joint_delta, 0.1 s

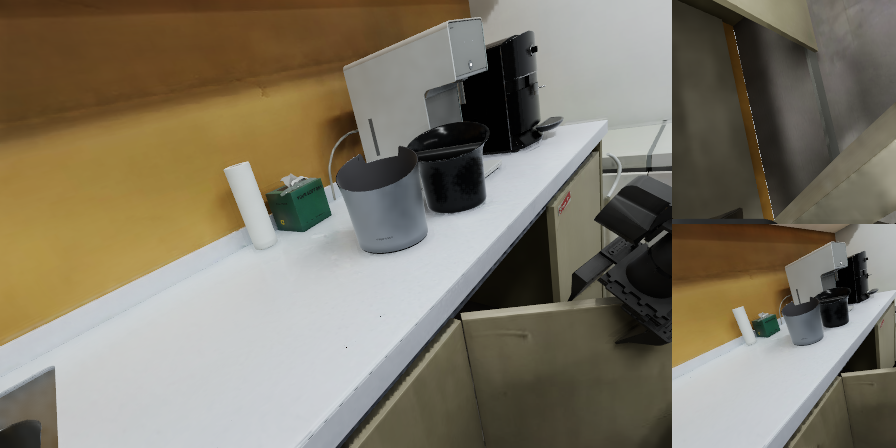R joints -9 100 23 20 17 95, 315 -58 -122, 47 -37 -80, -80 21 -56, 74. Camera 204 451 279, 76 -57 -32, -65 -71 -28

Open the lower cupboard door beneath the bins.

R499497504540495502500
